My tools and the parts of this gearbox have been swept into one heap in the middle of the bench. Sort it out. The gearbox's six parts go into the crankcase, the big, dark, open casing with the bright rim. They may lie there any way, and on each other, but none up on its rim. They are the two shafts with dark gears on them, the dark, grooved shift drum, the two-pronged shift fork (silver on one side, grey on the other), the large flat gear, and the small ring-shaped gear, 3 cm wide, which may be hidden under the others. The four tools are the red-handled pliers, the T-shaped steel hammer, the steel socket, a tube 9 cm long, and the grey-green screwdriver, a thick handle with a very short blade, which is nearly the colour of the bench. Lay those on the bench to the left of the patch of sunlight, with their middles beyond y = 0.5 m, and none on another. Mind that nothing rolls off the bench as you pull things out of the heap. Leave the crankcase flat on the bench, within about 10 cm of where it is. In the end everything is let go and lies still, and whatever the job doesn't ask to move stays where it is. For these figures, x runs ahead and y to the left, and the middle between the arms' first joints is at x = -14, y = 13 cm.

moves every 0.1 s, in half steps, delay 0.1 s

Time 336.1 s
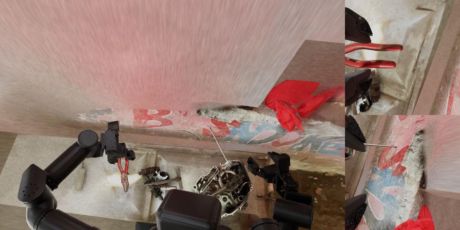C564 R598774330481559578597498524083e596759209 L435799326502600496598499519054e391707268

L378532487502510500490
L366534483500510502490
L370532483500510502490
L370532483502510502490
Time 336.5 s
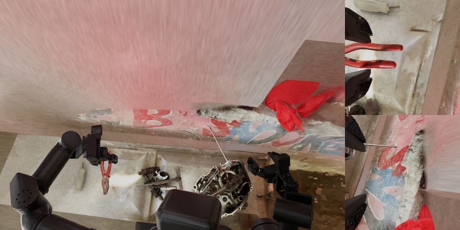C564 R598774330481559578597498524083e596759209 L411805324502600497600498510054e389706264

L370532481502512500490
L370532479500512502490
L370532481500510502490
L370534479500512502490e500494502
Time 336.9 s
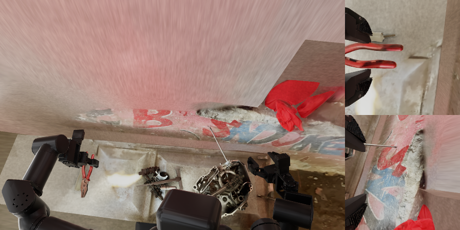C564 R598774330481559578597498524083e596759209 L387811322502600499600498500054e388705262

L366534477500512504490e502496504
L372534477500512504490
L382538479500512502490
L424554483498508502490
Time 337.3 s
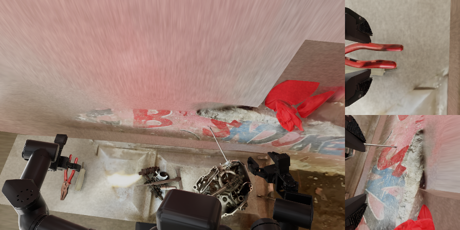C564 R598774330481559578597498524083e596759209 L362817320503600501600498491054e389706263

L458568480
L490562486
L494548486
L494526486498498502514
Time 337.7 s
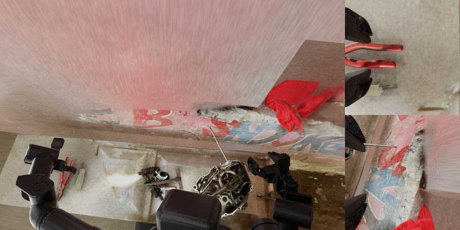C564 R598774330481559578597498524083e596759209 L355828319502600501599498489054e393713268

L496512488498498500513
L496504492498500500511
L496504494498500500506
L498504494
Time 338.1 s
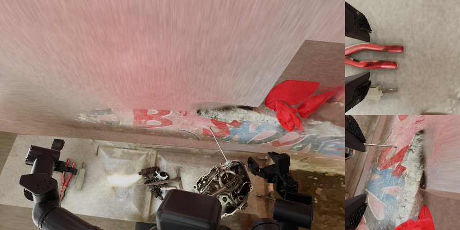C564 R598774330481559578597498524083e596759209 L355830318502600500599498489065e394714269

L498504492
L498502492
L498502494
hold
